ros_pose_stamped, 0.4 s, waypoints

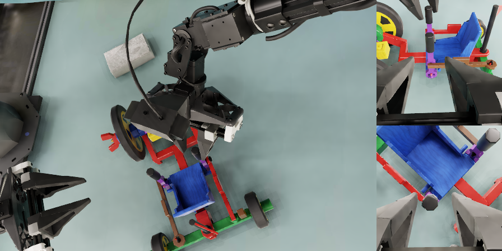R -62 -31 125, -51 17 -84, 32 95 0, 33. L -155 141 168, 44 -86 -25, -89 -45 1, 29. Camera -244 -205 707, 34 29 -89, 10 -96 -27
right_pose: {position: {x: -0.0618, y: -0.0310, z: 0.1247}, orientation: {x: -0.158, y: -0.946, z: -0.045, w: 0.278}}
right_gripper: {position: 0.0328}
left_pose: {position: {x: -0.1546, y: 0.1414, z: 0.1682}, orientation: {x: 0.675, y: -0.410, z: 0.521, w: 0.324}}
left_gripper: {position: 0.0291}

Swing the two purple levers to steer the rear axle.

right_pose: {position: {x: -0.0622, y: -0.0334, z: 0.1219}, orientation: {x: -0.157, y: -0.947, z: -0.042, w: 0.279}}
right_gripper: {position: 0.0315}
left_pose: {position: {x: -0.1546, y: 0.1414, z: 0.1681}, orientation: {x: 0.675, y: -0.410, z: 0.522, w: 0.324}}
left_gripper: {position: 0.0301}
